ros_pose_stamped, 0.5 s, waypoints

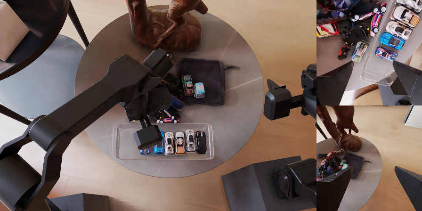R 218 -288 223, 82 7 -56, 10 -100 1, 81. L 222 56 72, -8 0 -100, -97 -21 8, 77. Camera 15 40 748, 34 -6 -94, -17 -99 0
right_pose: {position: {x: 0.2183, y: -0.2882, z: 0.2231}, orientation: {x: -0.883, y: -0.044, z: -0.466, w: 0.019}}
right_gripper: {position: 0.0812}
left_pose: {position: {x: 0.2218, y: 0.0562, z: 0.0724}, orientation: {x: 0.776, y: -0.629, z: -0.034, w: 0.025}}
left_gripper: {position: 0.0768}

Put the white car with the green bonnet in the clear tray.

right_pose: {position: {x: 0.2183, y: -0.2882, z: 0.2231}, orientation: {x: -0.883, y: -0.044, z: -0.467, w: 0.019}}
right_gripper: {position: 0.0808}
left_pose: {position: {x: 0.2461, y: 0.0598, z: 0.0632}, orientation: {x: 0.988, y: -0.157, z: -0.007, w: 0.008}}
left_gripper: {position: 0.0770}
